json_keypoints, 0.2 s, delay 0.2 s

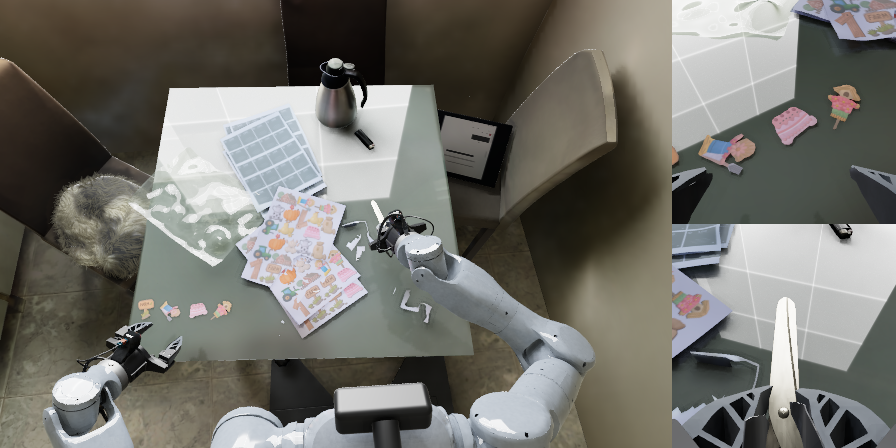R 508 -92 84, 68 23 -69, 31 -95 0, 16. L 259 466 89, 64 -31 -70, -45 -89 -1, 78. Camera 48 52 1146, 41 -1 -91, -5 -100 -1
{"right": {"points": [425.8, -118.9, 166.9, 502.2, -74.7, 83.6, 513.4, -108.8, 83.6]}, "left": {"points": [182.8, 503.8, 173.2, 237.2, 422.3, 88.3, 281.3, 510.2, 89.1]}}

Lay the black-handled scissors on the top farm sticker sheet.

{"right": {"points": [434.1, -98.3, 159.1, 510.9, -57.7, 75.8, 517.8, -76.4, 75.4]}, "left": {"points": [182.9, 503.8, 173.0, 237.4, 422.3, 88.1, 281.5, 510.6, 89.0]}}
